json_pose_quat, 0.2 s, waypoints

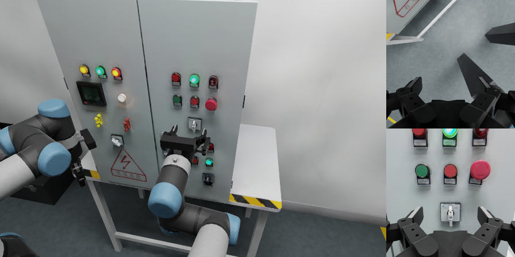R 435 -132 477, 100 1 1, 1 -100 -1, 85. L 319 252 291, -3 0 -100, -68 -74 2, 85. Camera -175 -277 965, 77 17 -61, 21 -98 -1
{"right": {"position": [0.435, -0.132, 0.477], "rotation": [0.005, -0.705, 0.000, -0.709], "gripper": 0.085}, "left": {"position": [0.319, 0.252, 0.291], "rotation": [0.004, 0.932, -0.363, -0.016], "gripper": 0.085}}

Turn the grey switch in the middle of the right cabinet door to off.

{"right": {"position": [0.428, -0.133, 0.486]}}
